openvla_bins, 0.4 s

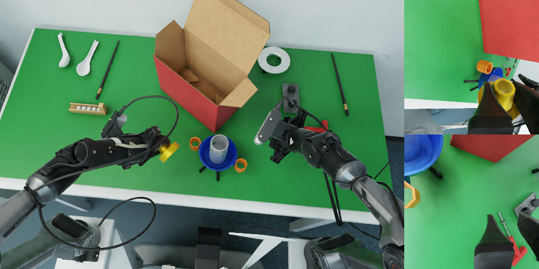R 204 -6 817, -16 -17 97, 47 -88 -7, 37. L -102 25 754, 60 -9 80, 60 -60 -52, 31. Camera 861, 0 -38 -93

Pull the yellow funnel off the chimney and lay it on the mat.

159 117 141 96 131 103 93 118 134 137 97 126 101 0
